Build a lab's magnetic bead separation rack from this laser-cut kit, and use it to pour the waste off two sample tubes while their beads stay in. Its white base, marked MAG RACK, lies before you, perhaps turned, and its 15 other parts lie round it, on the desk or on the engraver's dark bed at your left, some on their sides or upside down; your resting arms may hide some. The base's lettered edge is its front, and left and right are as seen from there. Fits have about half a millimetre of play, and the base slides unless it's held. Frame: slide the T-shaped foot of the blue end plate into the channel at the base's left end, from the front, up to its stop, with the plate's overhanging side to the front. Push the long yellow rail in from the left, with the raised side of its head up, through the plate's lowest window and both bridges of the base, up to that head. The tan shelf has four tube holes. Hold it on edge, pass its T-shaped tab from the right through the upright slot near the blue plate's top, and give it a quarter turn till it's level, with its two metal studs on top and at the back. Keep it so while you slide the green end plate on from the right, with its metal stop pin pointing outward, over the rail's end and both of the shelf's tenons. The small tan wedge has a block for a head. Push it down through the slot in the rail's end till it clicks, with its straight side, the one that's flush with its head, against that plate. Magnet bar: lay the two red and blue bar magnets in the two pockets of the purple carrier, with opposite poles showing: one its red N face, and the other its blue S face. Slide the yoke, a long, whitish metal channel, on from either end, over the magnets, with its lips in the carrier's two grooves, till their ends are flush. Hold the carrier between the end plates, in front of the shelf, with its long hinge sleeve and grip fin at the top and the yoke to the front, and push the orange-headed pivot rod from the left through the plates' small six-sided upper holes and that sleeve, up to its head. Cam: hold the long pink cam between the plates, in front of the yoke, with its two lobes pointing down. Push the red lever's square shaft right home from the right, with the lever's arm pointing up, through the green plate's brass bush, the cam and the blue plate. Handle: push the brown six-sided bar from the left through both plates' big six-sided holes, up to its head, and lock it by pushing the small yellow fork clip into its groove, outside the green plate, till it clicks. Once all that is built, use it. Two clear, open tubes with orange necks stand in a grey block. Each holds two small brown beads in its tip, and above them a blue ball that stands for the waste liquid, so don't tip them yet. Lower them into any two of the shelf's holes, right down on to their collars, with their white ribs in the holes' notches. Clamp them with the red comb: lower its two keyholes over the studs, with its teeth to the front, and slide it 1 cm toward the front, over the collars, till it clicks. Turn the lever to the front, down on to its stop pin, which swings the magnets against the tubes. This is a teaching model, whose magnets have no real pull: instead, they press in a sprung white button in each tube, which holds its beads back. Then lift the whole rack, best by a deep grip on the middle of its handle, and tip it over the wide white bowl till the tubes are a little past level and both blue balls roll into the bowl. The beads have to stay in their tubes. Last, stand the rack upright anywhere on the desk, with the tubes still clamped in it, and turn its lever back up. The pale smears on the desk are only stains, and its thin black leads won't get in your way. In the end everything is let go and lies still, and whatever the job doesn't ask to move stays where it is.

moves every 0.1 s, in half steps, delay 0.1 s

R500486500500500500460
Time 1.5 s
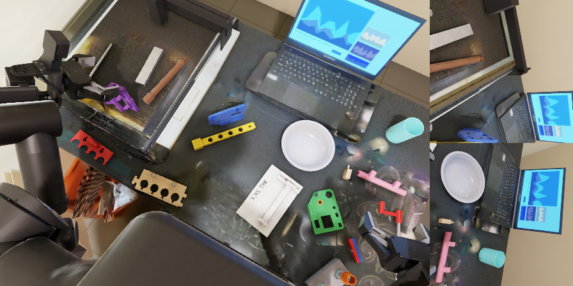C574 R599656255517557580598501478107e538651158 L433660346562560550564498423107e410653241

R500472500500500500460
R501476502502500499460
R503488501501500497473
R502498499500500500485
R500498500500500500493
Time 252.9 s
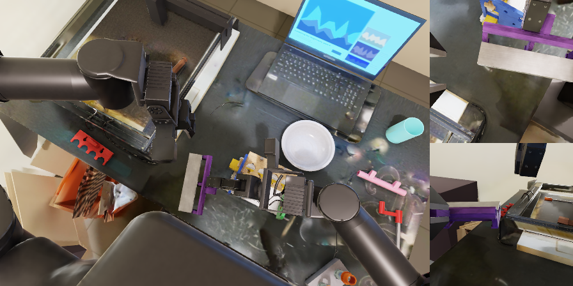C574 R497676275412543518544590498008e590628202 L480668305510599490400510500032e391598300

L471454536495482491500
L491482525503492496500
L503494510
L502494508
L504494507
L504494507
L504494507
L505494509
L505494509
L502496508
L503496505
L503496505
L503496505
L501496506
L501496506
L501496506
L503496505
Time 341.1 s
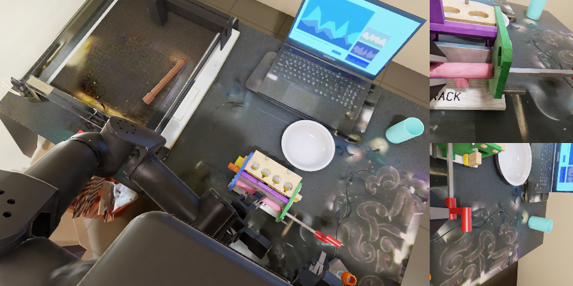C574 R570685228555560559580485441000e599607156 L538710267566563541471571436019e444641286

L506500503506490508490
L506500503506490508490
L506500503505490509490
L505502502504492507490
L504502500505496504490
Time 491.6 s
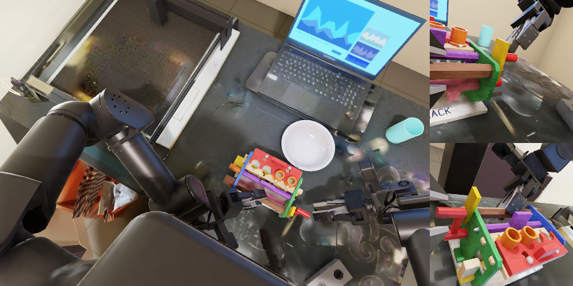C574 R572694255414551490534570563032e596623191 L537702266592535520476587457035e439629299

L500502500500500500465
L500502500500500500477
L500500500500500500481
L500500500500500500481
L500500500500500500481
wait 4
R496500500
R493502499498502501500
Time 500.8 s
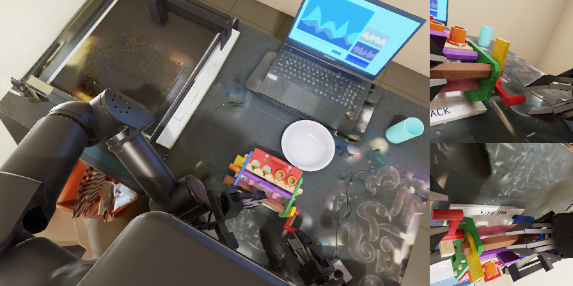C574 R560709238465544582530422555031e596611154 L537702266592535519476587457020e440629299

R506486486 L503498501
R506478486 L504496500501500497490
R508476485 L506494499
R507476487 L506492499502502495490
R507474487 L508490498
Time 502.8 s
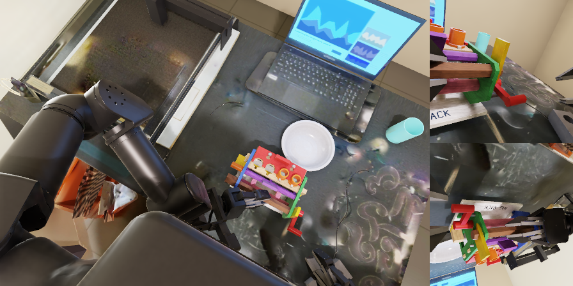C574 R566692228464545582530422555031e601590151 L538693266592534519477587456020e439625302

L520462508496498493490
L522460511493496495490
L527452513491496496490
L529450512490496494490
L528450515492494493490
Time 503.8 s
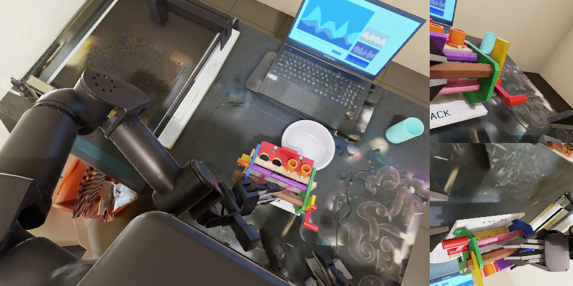C574 R566692228464544582530422555031e601590151 L544684269589541520477578441020e438622305

L529464512486492496490
L532466513480490497490e495508496
L534462516480490497490
L533466519480488497490
L535468520480488497490
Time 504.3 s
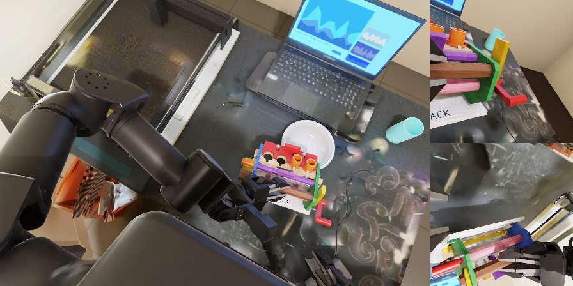C574 R566692228464544582530422555031e601590151 L549679271586548519481564426020e437623304

L534470516482490496490
L535468515480490497490
L538470516478490498490
L536470517482490496490
L534472518482490496490
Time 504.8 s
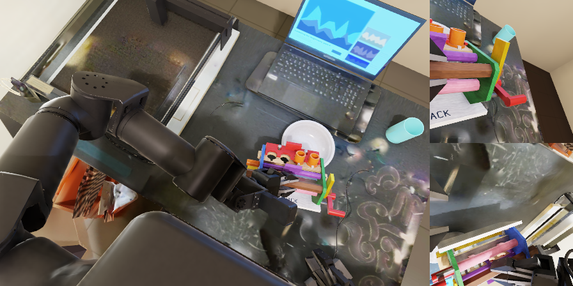C574 R566692228464544582530422555031e601590151 L554677274582554517486548414020e438624303

L536474517478488498490
L534474516481490499490
L536474517480490497490
L536478517478488498490
L534478516483490498490
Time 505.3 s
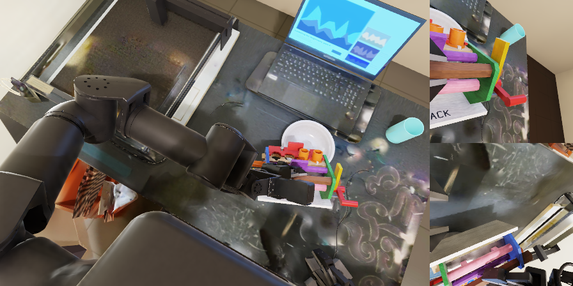C574 R566692228464544582530422555031e601590151 L560676277579560513493530405020e441625302

L534478516483492498490
L534482516481490499490
L533482519481490499490e517510489
L527480513487494498490
L524482512489494497490
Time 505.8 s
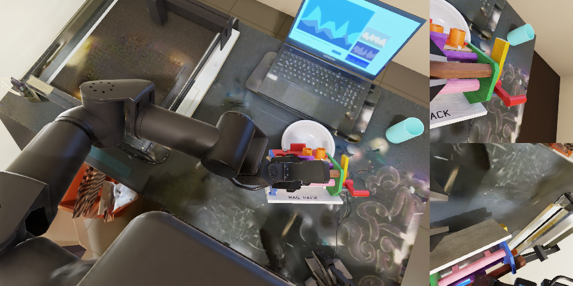C574 R566692228464544582530422555031e601590151 L565676280576564509499515401020e445627300

L525484509489494497490
L526484511489494497490
L526482511489494497490
L524482510489494497490
L521482509491494496490
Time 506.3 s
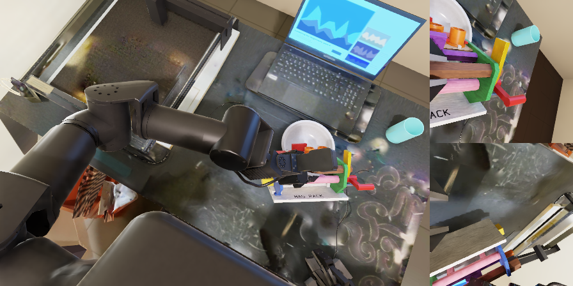C574 R566692228464544582530422555031e601590151 L568677282575566506504505400020e448628299

L520484508494496497490
L520484508494498497490
L519482506494498497490
L518480508495496496490
L521480509495496496490
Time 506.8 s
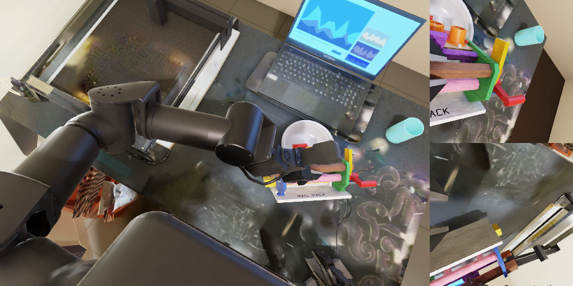C574 R566692228464544582530422555031e601590151 L570678283573568504507498400020e450628298

L521482509495496496490
L520484508494496497490
L519482506494498497490
L519482506494498497490
L520482508495498496490
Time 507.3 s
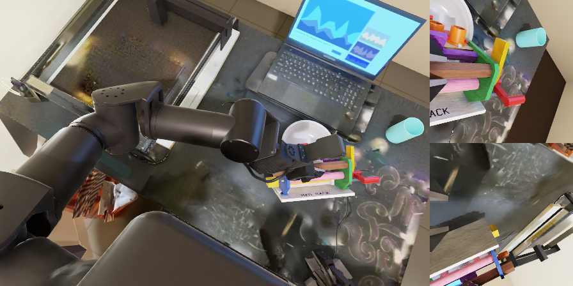C574 R566692228464544582530422555031e601590151 L572678284573569502509494401020e452628297

L521482509495496496490
L518480508495496496490
L516478505497498495490e505486509
L513480502e503486510
L510482506
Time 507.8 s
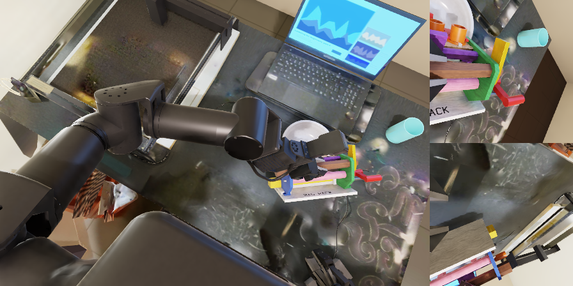C574 R566692228464544582530422555031e601590151 L574678285573569501511490401020e453628297

L510482506
L512482505
L512482505
L511482503
L511480503
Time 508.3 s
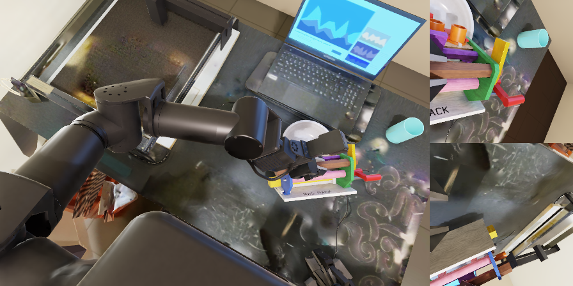C574 R566692228464544582530422555031e601590151 L574678285572569501511490401020e453627298

L511480503
L512476505489500492490
L511472508479500491490
L510474519475498491490
L509478525475498491490
L509480525476498493490
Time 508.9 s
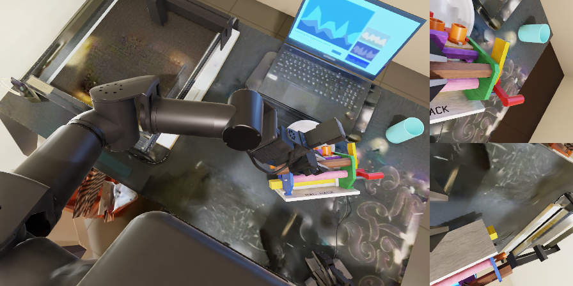C574 R566692228464544582530422555031e601590151 L574677286574566491509476403020e452627299

L508480523474498493490
L508474523473498492490
L510468527473498492490
L511466528470498491490
L510464527470498491490
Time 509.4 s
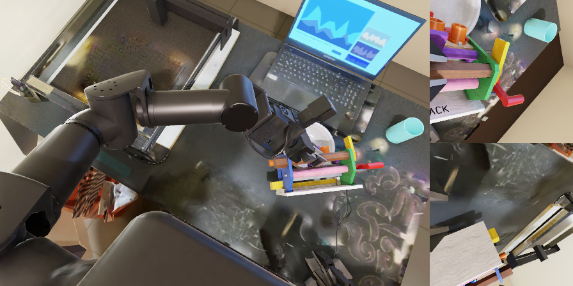C574 R566692228464544582530422555031e601590151 L573676290576560475509453412020e450626300

L509470522478498493490
L509476518486500494490
L510478510487500493490
L512478510487500493490
L512478510486500491490
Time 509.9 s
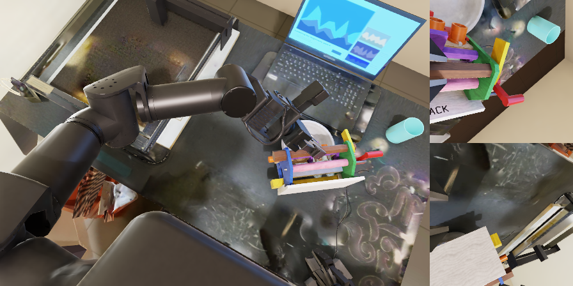C574 R566692228464544582530422555031e601590151 L573675294577555467509439421020e451625300

L512476510487500493490
L512476510487500493490e511484508
L514474509487500493490e511484508
L510478510490500494490
L510480510488500495490
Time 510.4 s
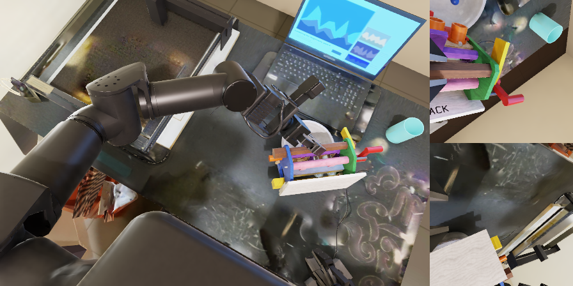C574 R566692228464544582530422555031e601590151 L573675297578550462508432427020e453623301

L510480506486502494490
L512478505487502493490
L511478503492500493490
L512478501494500494490
L511478499496500493490
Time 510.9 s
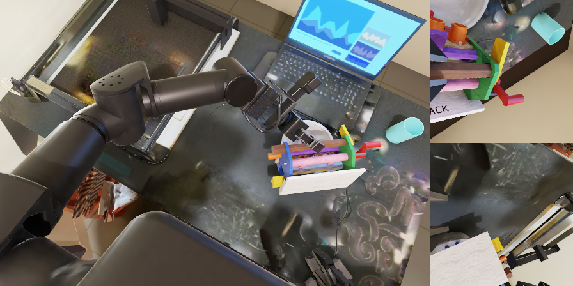C574 R566692228464544582530422555031e601590151 L573676298578546458507426433020e455623301

L511478499497500495490
L510478497
L510478497
L511478499
L511478499
L511478499
L510476497497500495490
L510476497497500495490
L509480500
L508484502
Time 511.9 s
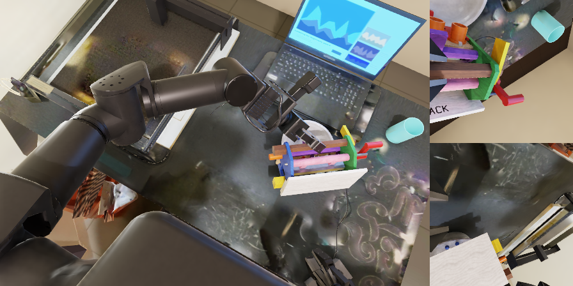C574 R566692228464544582530422555031e601590151 L573675298578545457507426434020e455623301

L508484502
L507484501
L507484501
L507484501
L510480490512500496490
L512476480523500497490
L510472476519502497490
L508482477522500499490
L505494479532498501490
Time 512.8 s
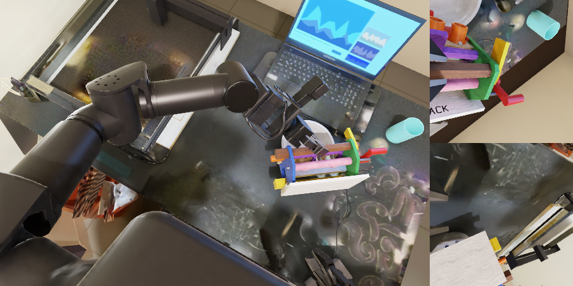C574 R566692228464544582530422555031e601590151 L574674295578552464508436424020e453623301

L506498472534502500490
L507502471533502503490
L509500475535500502490
L510496472536500499490
L511494469535502497490
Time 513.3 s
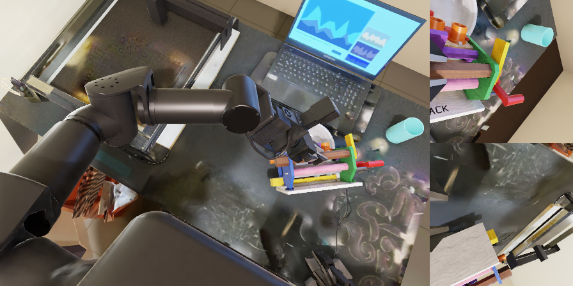C574 R566692228464544582530422555031e601590151 L574676291575564482511461408020e451624301

L509492470536500499490
L500486475528502497490
L489480474520508494490
L482482483520508494490
L485486492518506495490
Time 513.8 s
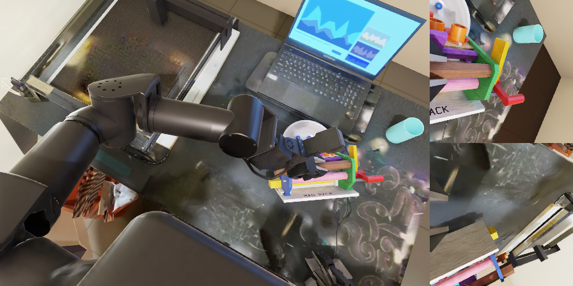C574 R566692228464544582530422555031e601590151 L573676284575566498508489401020e450625300

L485486492517508493490
L482484492521508493490
L481484490521508493490
L490484494515506494490
L489486497517506493490
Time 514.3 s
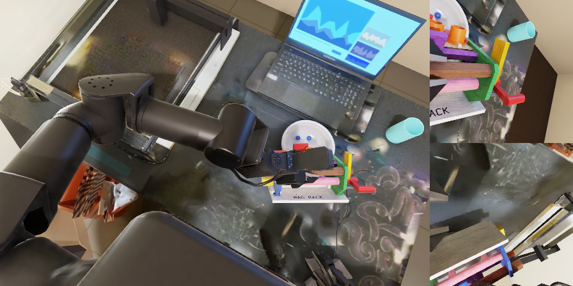C574 R566692228464544582530422555031e601590151 L567675280577564502500504400020e445625302

L485486497523506492490
L482486492523508492490
L482488487523510492490
L481488490525510491490
L484488491523508492490
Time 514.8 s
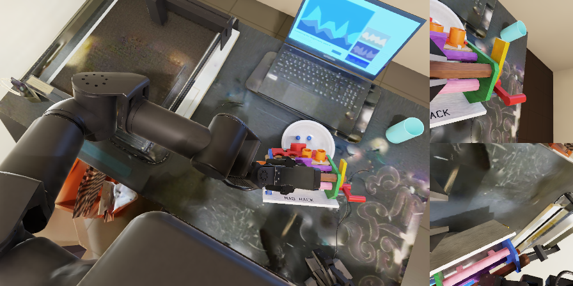C574 R566692228464544582530422555031e601590151 L562675278579560507494520402020e441624303

L485490492525508491490
L483490493527510490490
L483492493523510492490
L485492492523508492490
L485490492527508490490
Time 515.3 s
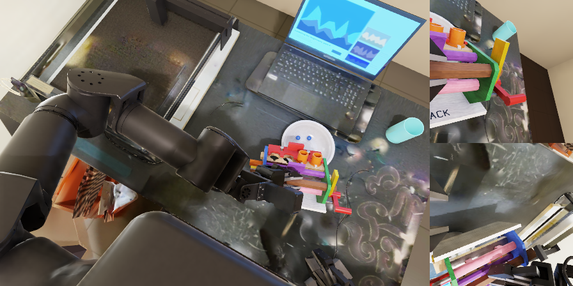C574 R566692228464544582530422555031e601590151 L556676275582556511486539409020e438622304

L485494492523510492490
L485496492523510492490
L486496494527508490490
L486496494524508490490
L485498492523508492490
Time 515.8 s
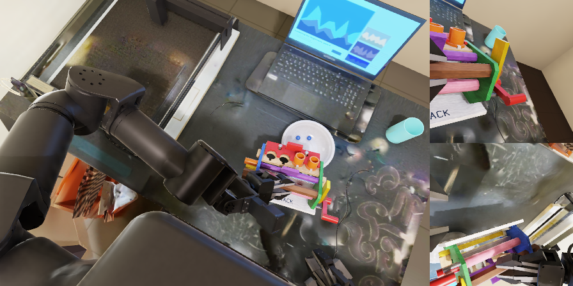C574 R566692228464544582530422555031e601590151 L550678271586549515480559422020e436621305

L486498494527508490490
L490496494524508490490
L491500491522506491490
L489502492524506490490
L489504492526508489490
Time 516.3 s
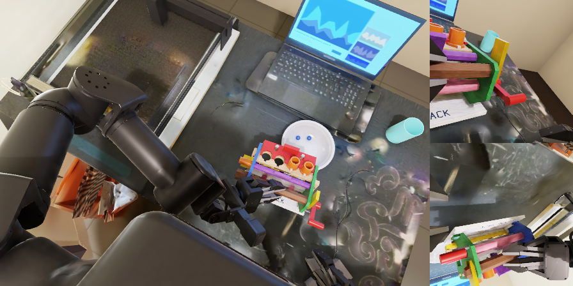C574 R566692228464544582530422555031e601590151 L545681269589542518478574436020e436621305

L496500497517504493490
L497500499514504492490
L499500498517504489490
L494508497519504490490
L492510493520506491490
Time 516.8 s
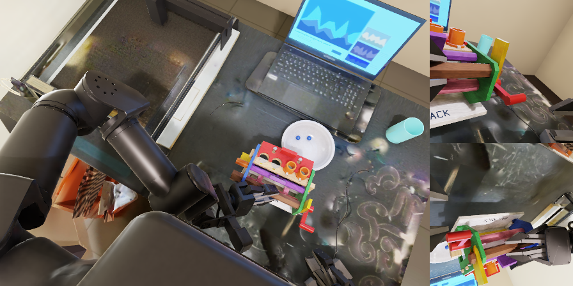C574 R566692228464544582530422555031e601590151 L542686268591536519478583449020e437623304

L497502495512504493490
L501504497508502494490
L503506501507500492490
L501514497507500492490
L500514496507502492490
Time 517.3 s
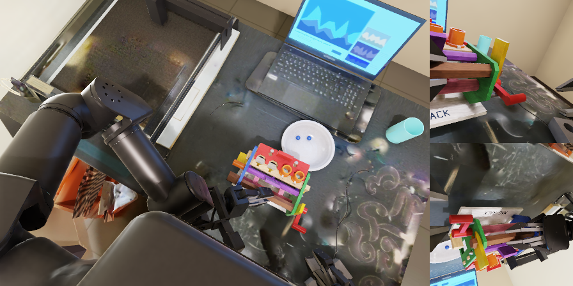C574 R566692228464544582530422555031e601590151 L539691267592534520478587456020e438625302

L500512496507502492490
L500512496507500492490
L502512495507502492490
L504506495503502494490
L506500499503500494490
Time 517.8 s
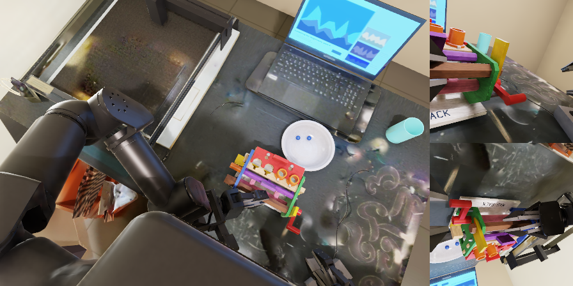C574 R566692228464544582530422555031e601590151 L538698266593532521479589459020e439628300

L509498500503500494490
L509500500503500494490
R497510506499500503500 L507496501502500495490
R493520513 L506492499
R493522517496500502500 L506490499500502496490
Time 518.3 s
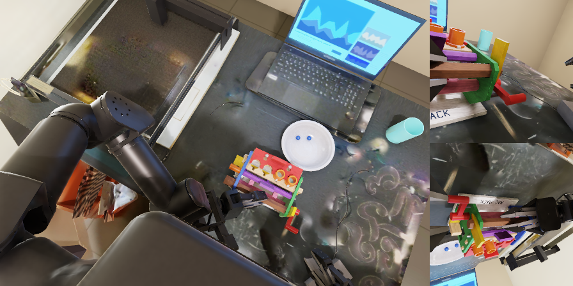C574 R565693228464545582531423556031e600592151 L538701266592532521478589460020e439630298

R495522516 L504492500498500496490
R499512512498500501500 L504490503e490502498
R498512510 L504492503
R498514513498500501500 L504494503501500497490
R496516514496500502500 L504496503
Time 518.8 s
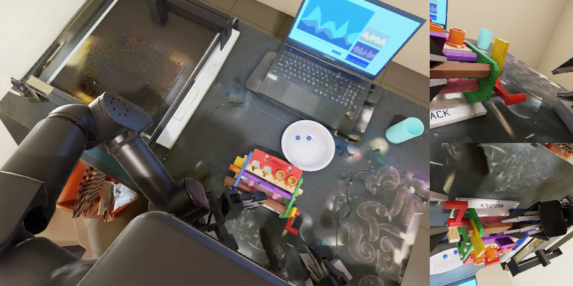C574 R564698231463546581532425558031e600597151 L538702265592533520478588458020e439630298

R498512513 L502496504499500498490
R498510513498500501500 L502496504
R497512511 L502496504
R500508509 L502496504
R500508509498500501500 L501498502500500500490
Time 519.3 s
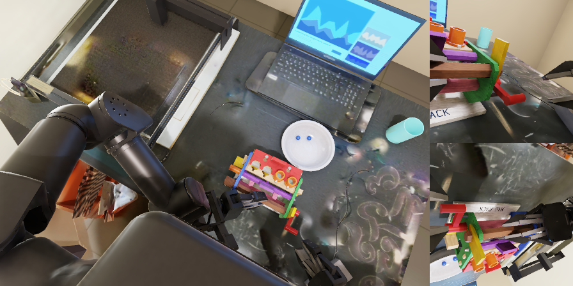C574 R563702233462548579533427560031e599601152 L537702265592533520478588457020e438630298

R499508507
R500506509 L500498504
R499506507 L500498504
R499506507498500501500 L499498503
R499506507 L499500503
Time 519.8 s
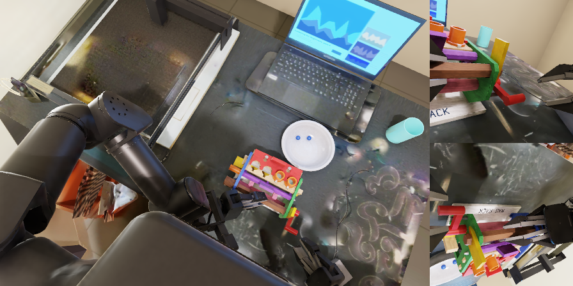C574 R562704234462548579534428561031e598603153 L537702265592534519477587457020e438630298

R500506509
R499506507 L499500503500500500490
R499506507498500501500 L499502503
R501508506 L497502504
R500506509 L497502504
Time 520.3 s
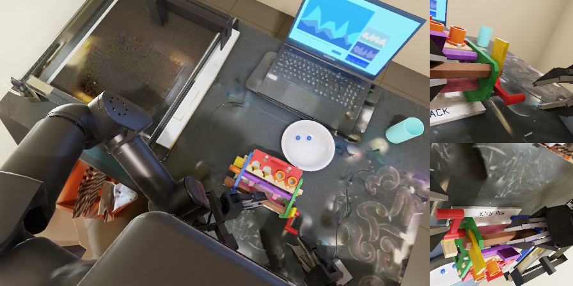C574 R561706235462549578535429562031e598605153 L537702265592534519477587456020e438630298

R499506507 L497504504501498502490
R501504506 L497504504
R503502505 L497502504
R502500504 L497502504
L497504504
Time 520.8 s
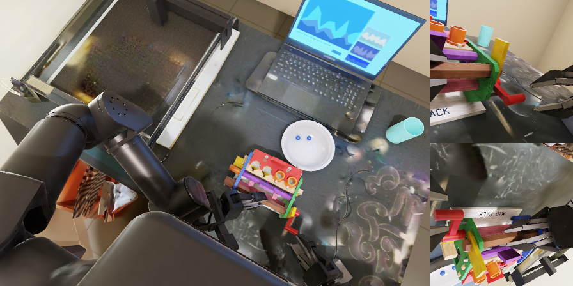C574 R561707236461549578535429562031e598607154 L537702265592534519477587456020e438630298

L497504504
L497502504
L497502504
L497504504
L497504504
L497502504
L497502504
L497504504
L497504504
L497502504
L497502504
L497504504
L497504504
L497502504
L497502504
L497504504
L497504504
L497502504
L497502504
L497504504
L497504504
L497502504
R500502504498500501500 L497502504
R499504507 L497504504
R498504510498500501500 L497504504
R498504510 L497502504
R500502509 L497502504
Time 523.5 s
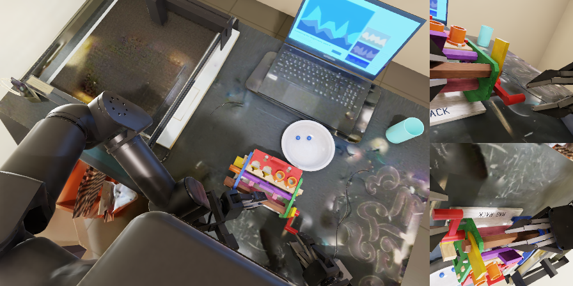C574 R561707238461550577534430563031e598608154 L537702265592534519477587456020e438630298

R499504507 L497502504
R498506505 L497504504
R498506508 L497504504
R498506508 L497502504
R496504509 L497502504
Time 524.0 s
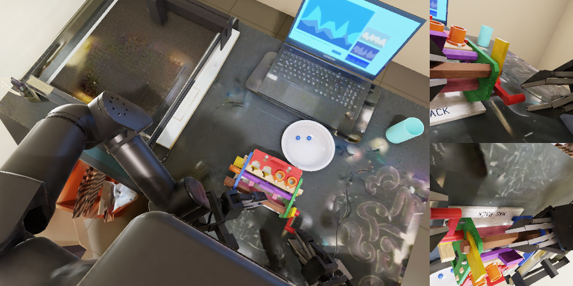C574 R560708239461550577535430563031e597609155 L537702265592534519477587456020e438630298

R498504508 L497502504
R496504509 L497502504
R498506508 L497502504
R496506509 L497502504
R498506508 L499502503
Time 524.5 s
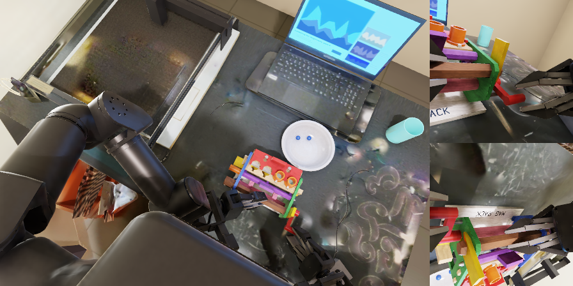C574 R559710242461550577535430563031e597611156 L537702265592534520477587456020e438630298

R496506509
R497506506
R497504506
R497504506
R498502505500498500469
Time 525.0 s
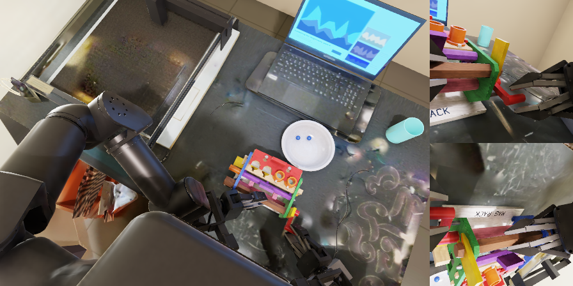C574 R558711243461550577535430563031e596613156 L537702265592534520477587456020e438630298

R501502502500498500469
R503500501500500500481
R500500500500502500486
R500500500500500500486
R502500499500500500486
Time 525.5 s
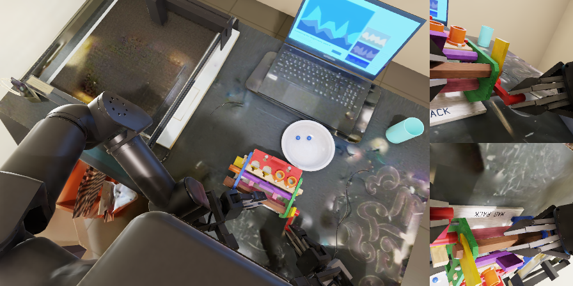C574 R558711244460550577534430563015e596613157 L537702265592534520477587456020e438630298

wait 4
R500494500486500508490
R498486501472500515490
R501484502467500515490
R502484504468500517490
R503484505468500517490
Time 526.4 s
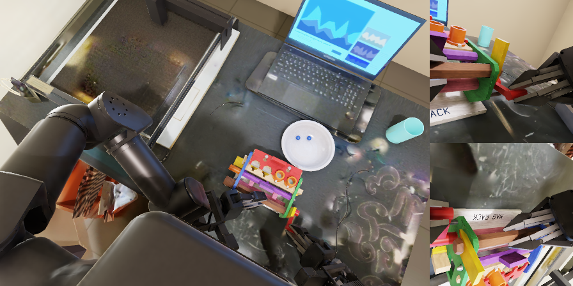C574 R558708244455560566541448575015e598610157 L537702265592534520477587456020e438630298

R503484505468500517490
R503484505467500515490
R504484507467500515490
R505486509468500517490
R505486509468500517490
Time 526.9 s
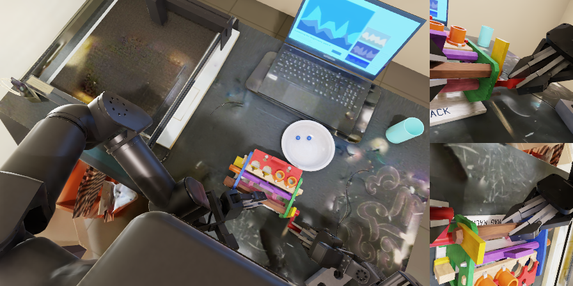C574 R558704245444569546547480586015e600608160 L537702265592534520477587456020e438630298

R506488511468500517490
R506488511468500517490
R507490512468500517490
R507490512468500517490
R505490513468500517490
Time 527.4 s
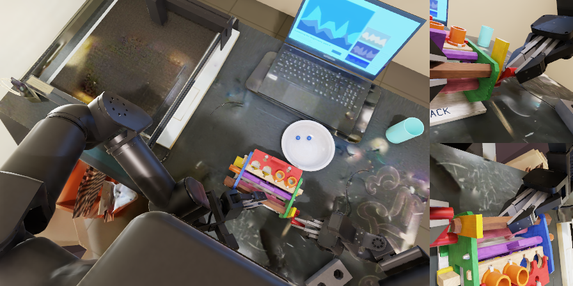C574 R560701247434570527547511588015e601610165 L537702265592534520477587456020e438630298

R506492515468500517490
R508494514468498517490
R508494514468498517490
R506496515467500515490
R506496515466500516490
